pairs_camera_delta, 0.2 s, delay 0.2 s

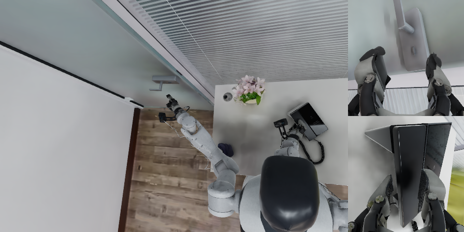R 713 45 1366, 53 -65 54, 45 -32 -83, 39. L -30 -104 1509, -48 -65 59, -14 -61 -78, 57. Camera 1591, -41 -20 -89

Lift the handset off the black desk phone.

R: position x=+0 y=+0 z=+0 rotation rx=+0.1 ry=+0.0 rz=-0.1 grip=-2 | L: position x=-17 y=-18 z=+20 rotation rx=+5.7 ry=+10.1 rz=-5.1 grip=-1
